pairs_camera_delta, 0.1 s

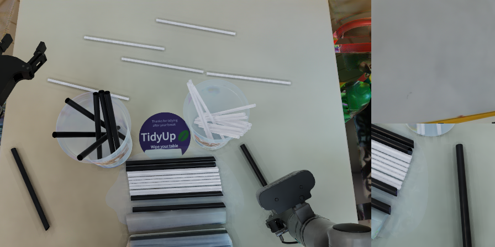R 203 190 813, -4 6 100, 89 -46 6, 16. L -307 -146 718, 25 -82 52, 97 24 -8, 64. Camera 849, 0 -29 -96

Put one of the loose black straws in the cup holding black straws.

R: position x=+1 y=+0 z=+0 rotation rx=+0.0 ry=+0.1 rz=+0.0 grip=-8
